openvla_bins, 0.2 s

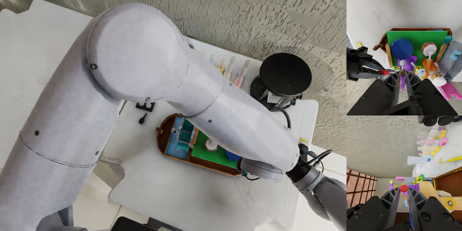R 270 64 734, -68 -68 28, 0 39 92, 13. L 200 61 692, 11 0 99, -96 -27 11, 8. Camera 897, 0 -39 -92

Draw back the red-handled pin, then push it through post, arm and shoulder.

131 129 128 128 128 128 0 128 130 131 127 128 128 0
